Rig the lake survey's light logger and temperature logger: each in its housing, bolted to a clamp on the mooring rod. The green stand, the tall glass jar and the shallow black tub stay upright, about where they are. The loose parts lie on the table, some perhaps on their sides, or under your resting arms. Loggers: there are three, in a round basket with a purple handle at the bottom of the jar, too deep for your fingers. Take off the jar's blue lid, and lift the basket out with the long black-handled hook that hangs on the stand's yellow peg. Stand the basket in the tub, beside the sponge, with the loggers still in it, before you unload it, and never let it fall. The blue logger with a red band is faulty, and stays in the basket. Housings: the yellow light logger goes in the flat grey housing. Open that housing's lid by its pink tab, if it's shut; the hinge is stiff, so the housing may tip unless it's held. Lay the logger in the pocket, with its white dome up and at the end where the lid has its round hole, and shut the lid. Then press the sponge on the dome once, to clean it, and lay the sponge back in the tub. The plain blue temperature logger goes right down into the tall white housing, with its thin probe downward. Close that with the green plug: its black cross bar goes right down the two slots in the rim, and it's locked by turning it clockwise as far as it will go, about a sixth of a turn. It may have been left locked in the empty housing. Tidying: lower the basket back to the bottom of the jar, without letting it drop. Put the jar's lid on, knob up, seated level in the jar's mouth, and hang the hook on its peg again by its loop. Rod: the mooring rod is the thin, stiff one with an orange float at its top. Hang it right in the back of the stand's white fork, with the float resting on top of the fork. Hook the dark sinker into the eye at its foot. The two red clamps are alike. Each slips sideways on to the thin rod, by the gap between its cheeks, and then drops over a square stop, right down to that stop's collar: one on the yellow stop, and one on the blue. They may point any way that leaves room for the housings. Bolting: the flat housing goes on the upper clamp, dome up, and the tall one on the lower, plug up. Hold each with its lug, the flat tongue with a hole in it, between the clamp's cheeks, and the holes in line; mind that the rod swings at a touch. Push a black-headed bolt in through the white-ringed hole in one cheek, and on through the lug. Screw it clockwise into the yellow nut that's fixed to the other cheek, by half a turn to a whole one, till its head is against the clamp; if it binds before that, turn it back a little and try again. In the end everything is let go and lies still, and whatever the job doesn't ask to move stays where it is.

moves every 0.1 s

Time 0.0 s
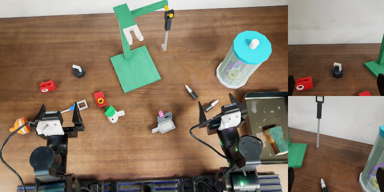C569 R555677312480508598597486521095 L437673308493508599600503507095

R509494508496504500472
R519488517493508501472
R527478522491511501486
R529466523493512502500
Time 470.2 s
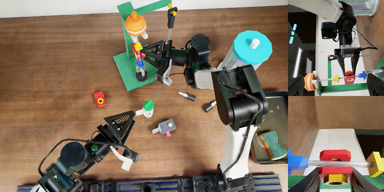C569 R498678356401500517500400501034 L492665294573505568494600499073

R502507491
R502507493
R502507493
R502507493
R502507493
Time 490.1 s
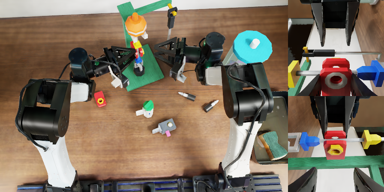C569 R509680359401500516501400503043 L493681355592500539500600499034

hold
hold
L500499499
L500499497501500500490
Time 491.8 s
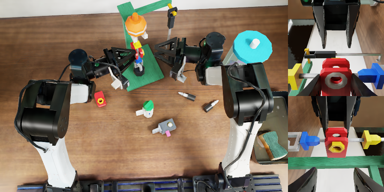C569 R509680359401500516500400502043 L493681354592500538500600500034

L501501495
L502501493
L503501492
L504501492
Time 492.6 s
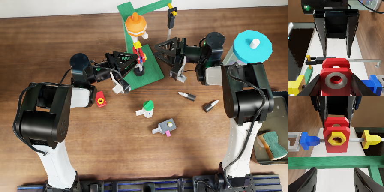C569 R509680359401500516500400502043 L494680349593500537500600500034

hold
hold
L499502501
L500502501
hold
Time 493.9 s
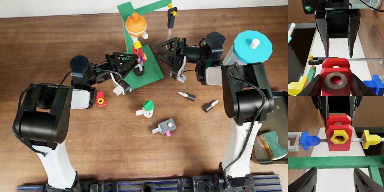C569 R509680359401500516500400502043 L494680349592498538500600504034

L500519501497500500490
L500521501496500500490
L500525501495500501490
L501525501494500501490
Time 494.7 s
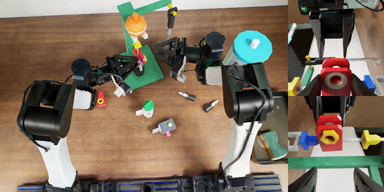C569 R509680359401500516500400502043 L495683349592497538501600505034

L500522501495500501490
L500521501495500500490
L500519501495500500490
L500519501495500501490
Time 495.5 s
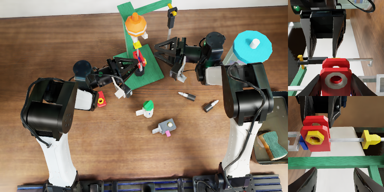C569 R509680359401500516500400502043 L494688349592499539500600502034

L500504500
hold
hold
L500501500499501500526
L500501500499501500526
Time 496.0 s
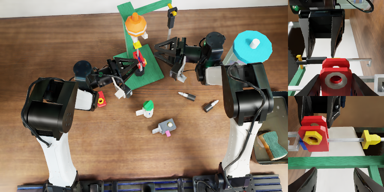C569 R509680359401500516500400502043 L494688349592499539500600502047

L500501500499500500522
hold
hold
hold
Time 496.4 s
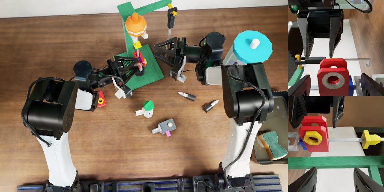C569 R509680359401500516500400502043 L494689349592500539500600501058

hold
L500498500
L500498500
L500498500
L500498500
L500498500
L500498500
L500498500
L500498500
L500498500
L500498500
hold
L500498500
hold
L495493501502500500519
L490488502504498500519
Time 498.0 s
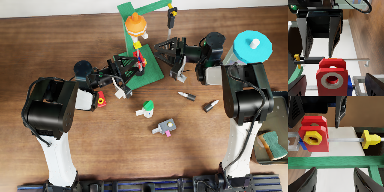C569 R509680359401500516500400502043 L494689349592500539500600500072

L482489498504499500509
L474491494503499500500
L466495490
L466496486
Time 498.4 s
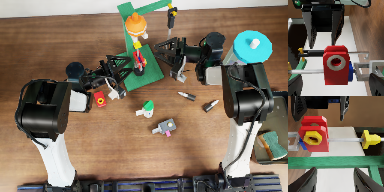C569 R509680359401500516500400502043 L487688348591500541500600501077

L472498484496497498500
L478500483490493496500
L481501484485489494500
L480502488483486493500
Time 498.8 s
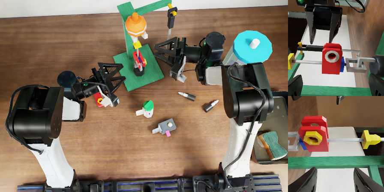C569 R509680359401500516500400502043 L482689341589502546504599489077

L479502491482483492500
L478503493481482492500
L478501494481481491500
L477500495481480491500
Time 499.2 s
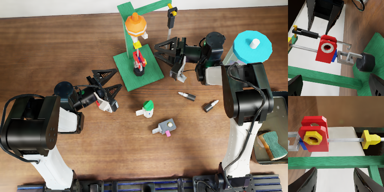C569 R509680359401500516500400502043 L478691336581507558514594470077

L479501494481480490500
L479501494481481490500
L481501493481481489500
L482500493482481489500
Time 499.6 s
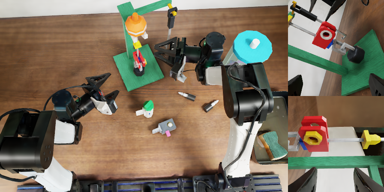C569 R509680359401500516500400502043 L473691332571514569528584454077

L484500492482481489500
L485501492481481488500
L488500491482482488500
L489500490483482488500
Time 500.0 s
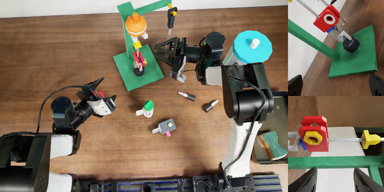C569 R509680359401500516500400502043 L470692328560523577546569444077

L490499490483482488500
L491499490483482488500
L492499491484481488500
L492499491484481488500
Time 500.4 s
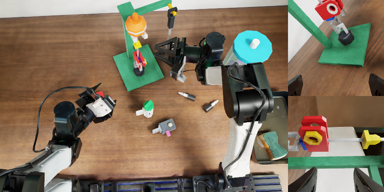C569 R509680359401500516500400502043 L469692324550534580562551440077

L492500490483480488500
L493499490484480488500
L494497492486479488500
L494496493486478489500
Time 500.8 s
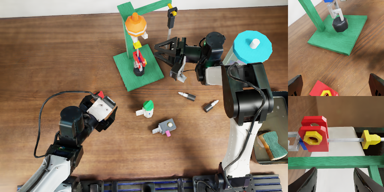C569 R509680359401500516500400502043 L469695317541548578575531442077

L495494495487477489500
L496488498489476489500
L496487500491474490500
L496489500492472491500
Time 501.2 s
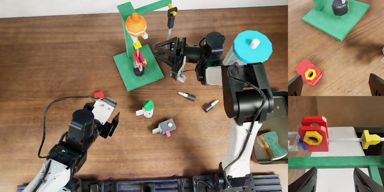C569 R509680359401500516500400502043 L470697311529560574587515453077

L495492501494470492500
L493494502496468492500
L491499504500467493500
L489503505502466494500
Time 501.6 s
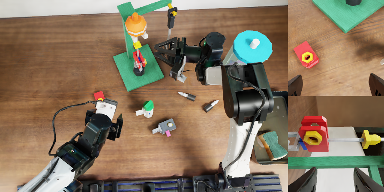C569 R509680359401500516500400502043 L471700309513566574597508475077

L486506507505465495500
L485506510509465495500
L483506513512466495500
L481509513513467496500
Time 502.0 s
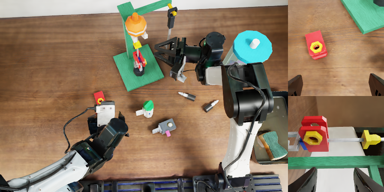C569 R509680359401500516500400502043 L469705310493562578600505505077

L479511512514470498500
L480511511513473499500
L483506507510480500500
L486503508507487501500
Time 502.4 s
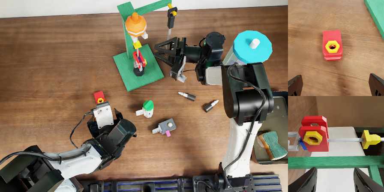C569 R509680359401500516500400502043 L464710313475555580596501529077

L491499511506493500500
L492502511504496502500
L490505509501497504500
L488508507499498506500
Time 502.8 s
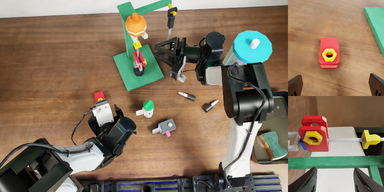C569 R509680359401500516500400502043 L465709316475551582595496532077

L488509507498498506500
L489509506498499505500
L491509504498500505500
L493507502498500505500
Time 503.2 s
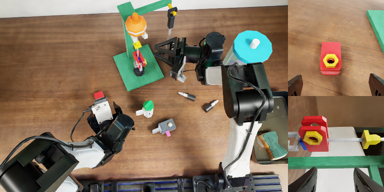C569 R509680359401500516500400502043 L463710318473550582594496533077

L493508499497500505500
L493506499497500504500
L493506499497500504500
L493505499497500504500
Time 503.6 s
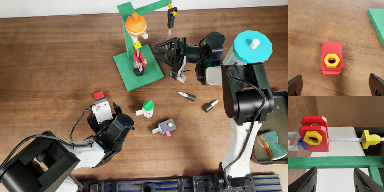C569 R509680359401500516500400502043 L463711318473551582594498533077

L495505499498500504500
L496504499
L497502499
hold
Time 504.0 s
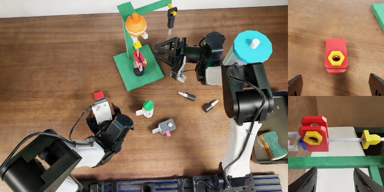C569 R509680359401500516500400502043 L462712318471551581595501533077

hold
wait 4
L502497504501500499500
L505495508502499498500
L500506511499499500500
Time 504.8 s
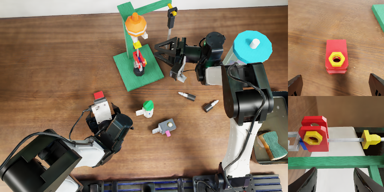C569 R509680359401500516500400502043 L461712319471551581594501533077

L497514513497500502500
L496519513494500503500
L501513509495502503500
L505506514499502499500
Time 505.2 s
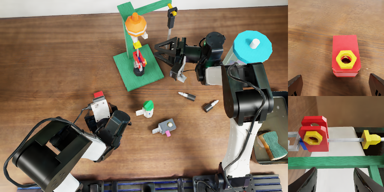C569 R509680359401500516500400502043 L458718321467554578593506535077

L506502517502502497500
L505503517502502498500
L506503513500503499500
L505503512500503499500
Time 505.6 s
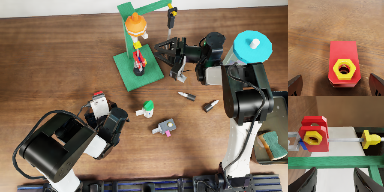C569 R509680359401500516500400502043 L458719324468552579593504535077

L505502513501502498500
L504503513501502498500
L504504513501502498500
L505503512501502498500
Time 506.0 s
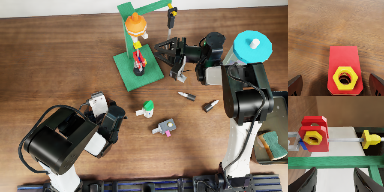C569 R509680359401500516500400502043 L457720326468552580593502536077

L506502510
L507500508
L507499507
L507499507
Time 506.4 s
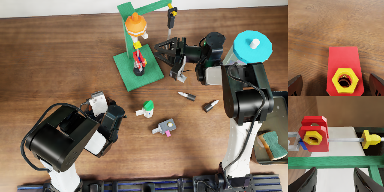C569 R509680359401500516500400502043 L457720327469552580594502535077

L507499507
L507499507
L505500505
L503500502
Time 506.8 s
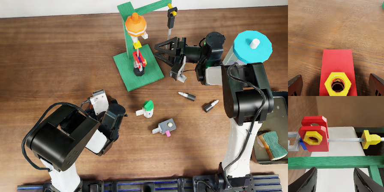C569 R509680359401500516500400502043 L458720328470552580594501534077

hold
hold
L500500500500500500460
L500500500500500500460
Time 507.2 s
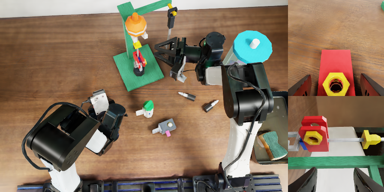C569 R509680359401500516500400502043 L458720328471552580594501534048

L500500500500500500460
L500500500500500500462
L500500500500500500466
L500500500500500500466
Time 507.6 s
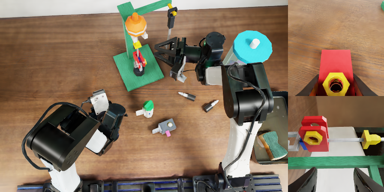C569 R509680359401500516500400502043 L458720328471552580594501534035

L500500500500500500466
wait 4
L501495501501500500490
L501491503502500499490
L503477505505500497490
L504463507507500496490
L504453508508500496490
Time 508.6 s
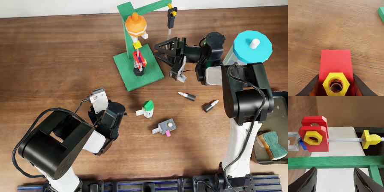C569 R509680359401500516500400502043 L459715329471551581594499533035

L503452506507500496490
L502463505499502497490
L503473505491503498490
L502483503486504497490
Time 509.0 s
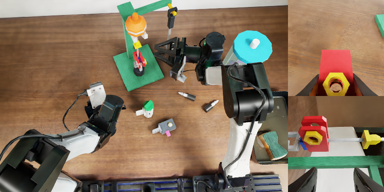C569 R509680359401500516500400502043 L458707329471559576595505532035

L503488500484504496490
L502492497482503495490
L503494496481503495490
L504490499482501492490
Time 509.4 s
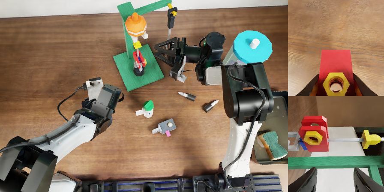C569 R509680359401500516500400502043 L456708325472577557595515527035

L506488501482500491490
L507489503482499489490
L507494502480498489490
L506498500479497488490
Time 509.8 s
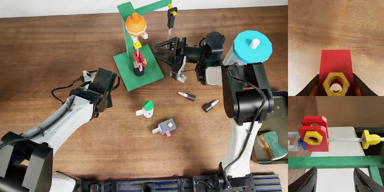C569 R509680359401500516500400502043 L455705325476591534596516525035

L507499500479496487490
L508499500480495486490
L508500499480494486490
L508500498480493486490
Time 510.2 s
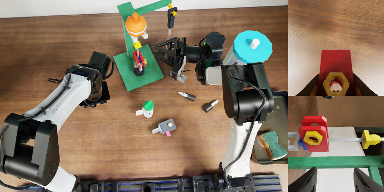C569 R509680359401500516500400502043 L455705324485598508595513527035

L507500499480492485490
L507501499481491485490
L507502499482490484490
L508502497482490484490
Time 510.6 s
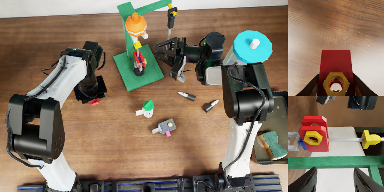C569 R509680359401500516500400502043 L455706323497599484593509535035

L508502497482489484490
L508503498483488484490
L508504498484488484490
L508504498485488485490
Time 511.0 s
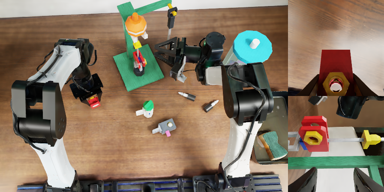C569 R509680359401500516500400502043 L455708322513593465589504545035

L508503498485488486490
L508507499491492490490
L507511501496495493490
L506512500498497496490
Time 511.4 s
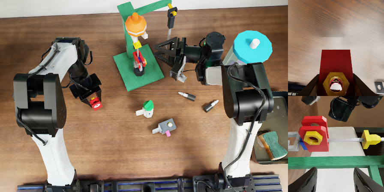C569 R509680359401500516500400502043 L456710323524588458586501551035

L505512498498498497490
L503512496497499498490
L502510494497499498490
L502511492496499498490
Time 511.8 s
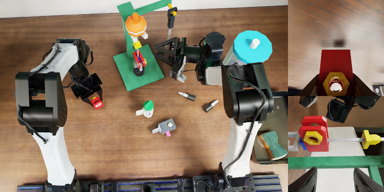C569 R509680359401500516500400502043 L456712324525588460586500552035

L502512492496499499490
L502512491496499499490
L502510491496499499490
L502507491496499499490
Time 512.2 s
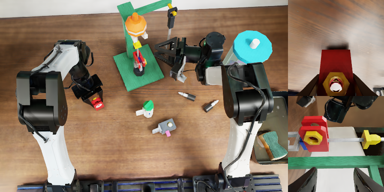C569 R509680359401500516500400502043 L456714324525588460586500552035

L502506491496499499490
L502505491496499499490
L502505491496499499490
L502504494497499499490
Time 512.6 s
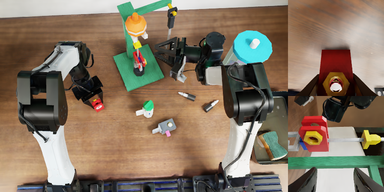C569 R509680359401500516500400502043 L456715323525587458586500552035

L501502496
L501502497
L501502497
L501502497
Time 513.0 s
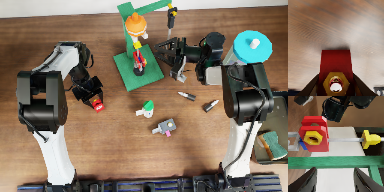C569 R509680359401500516500400502043 L456715323526587458585500552035

L500501497
L500501498
L500502498
L500502498
L500501498
L500501498
L500502498
L500502498
L500501498
L500501498499500500520
L500501498499500500520
L500501499499500500517
L500498503
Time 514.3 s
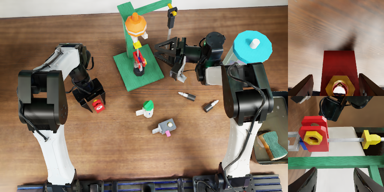C569 R509680359401500516500400502043 L456717321526585455585501552053

L500497505
L500496504
L500496504
L500497504
L500497504
L500497504
L500497504
L500497503
L500498502
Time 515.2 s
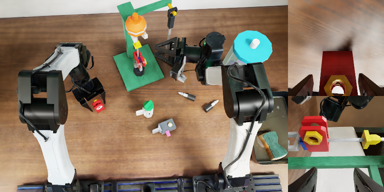C569 R509680359401500516500400502043 L456716322527586456585500552053

L500498501
L500498501
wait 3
L500496504502500501525
L499493508503500501525
L497488512504500501512
